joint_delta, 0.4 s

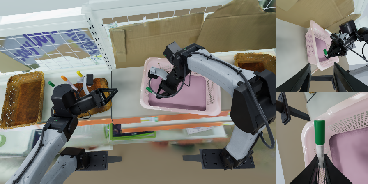R joints 29 113 87 -66 -40 -35, 263 -38 101, -34 54 -77, 79 -28 -54, 11. L joints -7 55 24 3 47 -41, 259 154 172, 51 -80 -31, -25 -48 84, 43. Camera 10 11 760, 38 6 -92, -2 -100 -7

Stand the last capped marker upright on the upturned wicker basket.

R544560565555339563489 L498503502501488491501
